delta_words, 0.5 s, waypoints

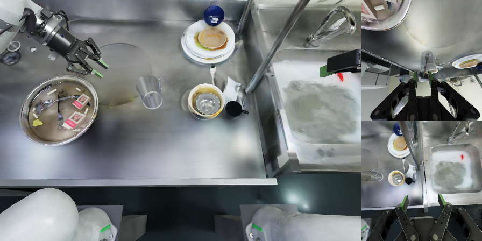R 363 320 273, -1 89 47, 100 2 -1, 88. L -282 512 440, 61 78 -15, 36 -10 93, 35. Camera 699, 0 90 43, 100 0 0

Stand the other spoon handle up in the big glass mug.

L left 154 down 69 near 8 tipaway 5 ccw 26 tipleft 29 open 1
